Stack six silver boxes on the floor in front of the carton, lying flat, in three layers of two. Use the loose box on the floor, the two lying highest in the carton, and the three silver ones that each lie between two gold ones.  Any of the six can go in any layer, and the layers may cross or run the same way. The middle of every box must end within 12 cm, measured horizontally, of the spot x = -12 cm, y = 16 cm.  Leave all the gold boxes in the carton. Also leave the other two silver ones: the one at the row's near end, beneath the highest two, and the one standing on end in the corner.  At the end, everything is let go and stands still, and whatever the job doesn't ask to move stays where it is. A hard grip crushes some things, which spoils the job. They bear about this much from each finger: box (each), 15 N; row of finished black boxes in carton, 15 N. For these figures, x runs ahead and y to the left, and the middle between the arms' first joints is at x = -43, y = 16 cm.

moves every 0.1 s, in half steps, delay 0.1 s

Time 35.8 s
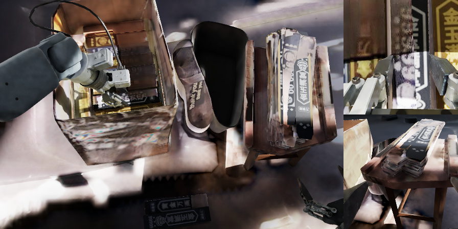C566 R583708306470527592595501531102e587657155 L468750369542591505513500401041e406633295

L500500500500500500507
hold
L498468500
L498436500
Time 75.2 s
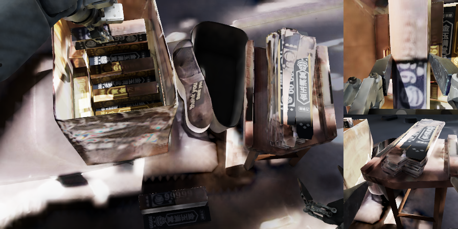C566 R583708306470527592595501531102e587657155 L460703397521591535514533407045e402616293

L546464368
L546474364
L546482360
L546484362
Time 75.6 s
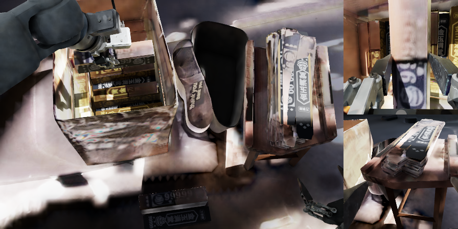C566 R583708306470527592595501531102e587657155 L467698371521591535514532406045e390608282

L542484362
L526484365502504506500e508366460
L524490365e514386461
L530494361
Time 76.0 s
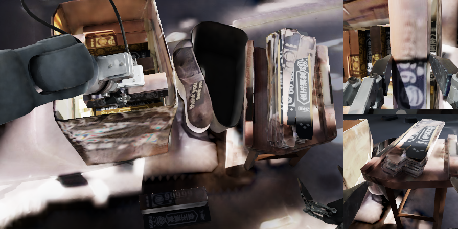C566 R583708306470527592595501531102e587657155 L476694345522591536514533407045e389590275

L534510364
L540524366e526454499
L545550374e534486530
L547568384
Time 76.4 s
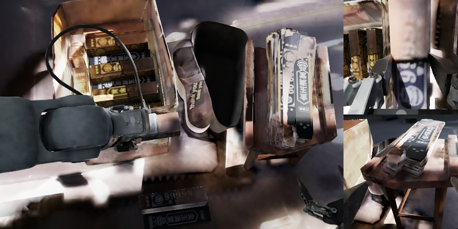C566 R583708306470527592595501531102e587657155 L484698321521591537514535407045e394583276

L550592397
L553604407494502500500
L551612417e594574602
L549614421e607582594
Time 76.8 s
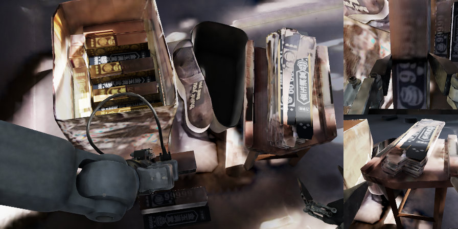C566 R583708306470527592595501531102e587657155 L494717304522591536514534407045e407595292

L542616428
L542620430
L533628442
L525632453e563632522
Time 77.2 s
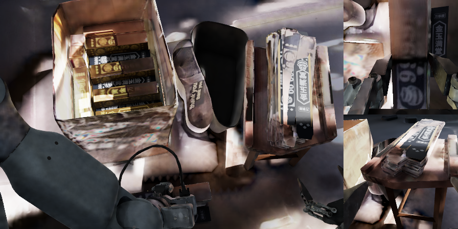C566 R583708306470527592595501531102e587657155 L503740291522591535513533406045e425616305

L511630475
L503624486
L494606498e501590484
L494588500e489580479
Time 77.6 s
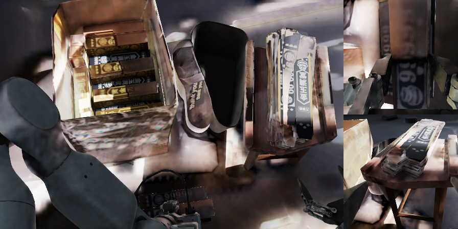C566 R583708306470527592595501531102e587657155 L506763288522591535512533406045e433636306

L492566500
L496546500
L498524500
L500510500e494512496
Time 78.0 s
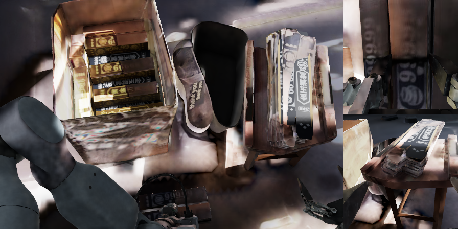C566 R583708306470527592595501531102e587657155 L505772288521591535513532406045e432645303

Le492506496
L498504500
hold
hold
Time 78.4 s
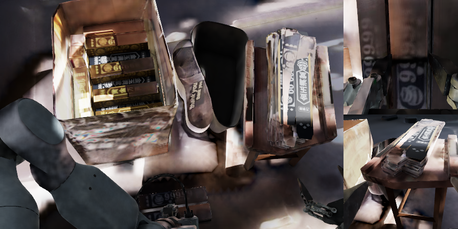C566 R583708306470527592595501531102e587657155 L505773288521591534513532406045e432646303

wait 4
L500500500500500500514
L500500500500500500510
L500500500500500500506
hold
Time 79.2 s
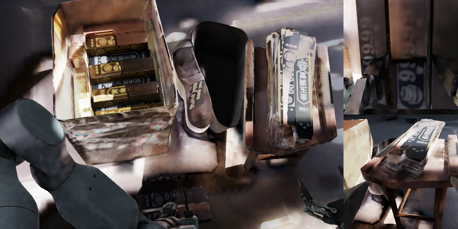C566 R583708306470527592595501531102e587657155 L505773288521591534513532406055e431645303

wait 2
L500470500
L500440500
L498406500
L494390496
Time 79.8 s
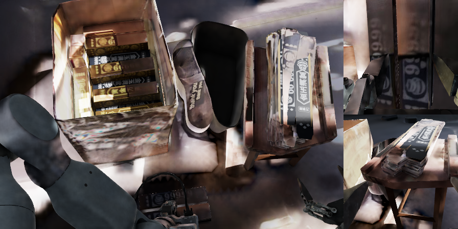C566 R583708306470527592595501531102e587657155 L504763288520592534513532406055e428639304

L474390493
L459394490
L433414484e449392487
L419430481e449388479
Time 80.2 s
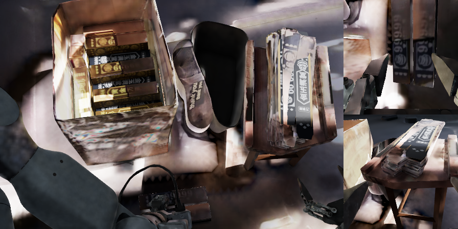C566 R583708306470527592595501531102e587657155 L496743287521591535514532406055e418623302

L419450483
L429464486
L461482488
L486494493e504478500
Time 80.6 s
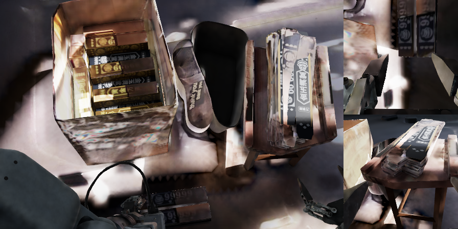C566 R583708306470527592595501531102e587657155 L482736285521591535513532406055e409609298

Le514488507
hold
hold
hold
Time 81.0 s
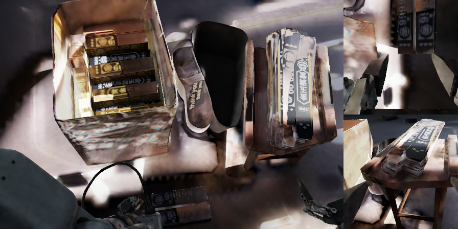C566 R583708306470527592595501531102e587657155 L483735285521591535513532406055e410607298

hold
hold
hold
hold
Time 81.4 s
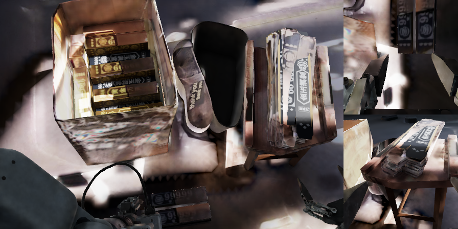C566 R583708306470527592595501531102e587657155 L482735284521591534513532406055e410607298

hold
hold
hold
hold
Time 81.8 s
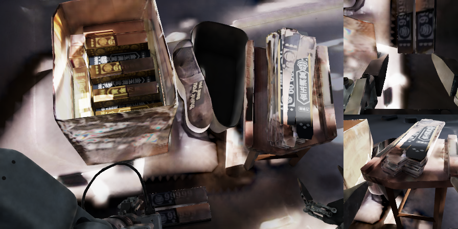C566 R583708306470527592595501531102e587657155 L482735284521591534513532406055e410607298

hold
hold
hold
hold
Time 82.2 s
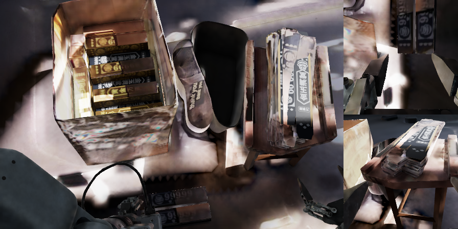C566 R583708306470527592595501531102e587657155 L482735284521591534513532406055e410607298

done
